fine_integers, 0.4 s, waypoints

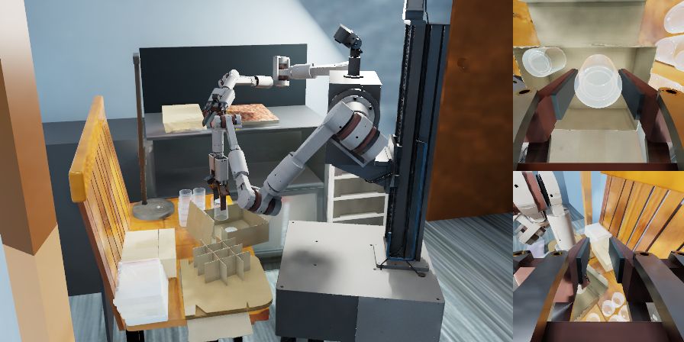R 525 -41 415, 15 90 -42, 99 -16 1, 23. L 464 68 129, -1 1 -100, 61 -80 -2, 47. Camera 80 1769 897, 13 -93 -34, -99 -14 0
52468,-4077,41465,-16631,-14201,-10747,2305,46426,6789,12918,-29627,-10007,69,4681

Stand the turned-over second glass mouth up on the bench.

52652,-4097,41633,-16643,-14220,-10732,2444,46102,6378,15488,-29746,-10091,-13,59
